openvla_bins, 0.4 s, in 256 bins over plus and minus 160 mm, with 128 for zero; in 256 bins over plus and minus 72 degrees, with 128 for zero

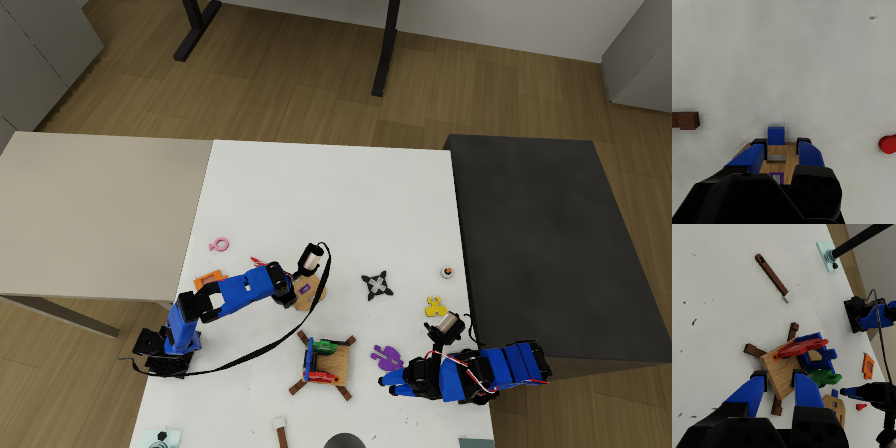R 96 280 615, -76 41 51, -62 -70 -36, 24. L -122 164 798, -4 48 88, -63 -70 35, 27. Camera 824, 2 -47 -88

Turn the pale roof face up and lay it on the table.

128 128 128 128 128 128 54 129 134 137 128 129 128 59
